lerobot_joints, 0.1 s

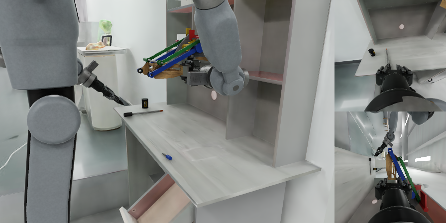R joints 28 58 -116 80 -29 32 63, 470 10 284, -1 100 -2, 3 2 100, 41. L joints 121 -75 -57 -126 -16 29 15, 308 371 88, 76 -1 -65, -7 -100 -7, 34. Camera 25 -881 410, 38 88 -28, 92 -40 0
{"right_j1.pos": 27.7, "right_j2.pos": 57.5, "right_j3.pos": -116.0, "right_j4.pos": 80.3, "right_j5.pos": -28.6, "right_j6.pos": 31.5, "right_j7.pos": 63.3, "right_grip.pos": 40, "left_j1.pos": 120.7, "left_j2.pos": -75.2, "left_j3.pos": -57.4, "left_j4.pos": -125.7, "left_j5.pos": -16.4, "left_j6.pos": 29.5, "left_j7.pos": 15.3, "left_grip.pos": 33}

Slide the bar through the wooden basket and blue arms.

{"right_j1.pos": 27.7, "right_j2.pos": 57.5, "right_j3.pos": -115.9, "right_j4.pos": 80.3, "right_j5.pos": -28.6, "right_j6.pos": 31.5, "right_j7.pos": 63.3, "right_grip.pos": 0, "left_j1.pos": 118.4, "left_j2.pos": -73.6, "left_j3.pos": -56.4, "left_j4.pos": -123.8, "left_j5.pos": -19.7, "left_j6.pos": 34.5, "left_j7.pos": 11.4, "left_grip.pos": 34}
